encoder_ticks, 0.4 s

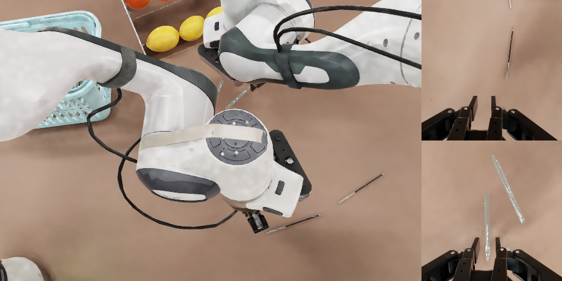R joints 44 61 4 -59 -4 120 -89, 522 46 31, 0 0 -100, 66 75 0, 28. L joints -19 23 -50 -129 30 141 -28, 193 34 99, 2 0 -100, -89 -46 -2, 28. Camera 7 -2 851, 39 14 -91, 8 -99 -12
2553,2743,2098,1381,2004,3414,1032,28,1828,2310,1481,575,2391,3650,1733,28

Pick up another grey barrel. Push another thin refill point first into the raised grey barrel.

2553,2743,2098,1381,2004,3414,1032,29,1666,2497,1583,727,2504,3635,1707,27
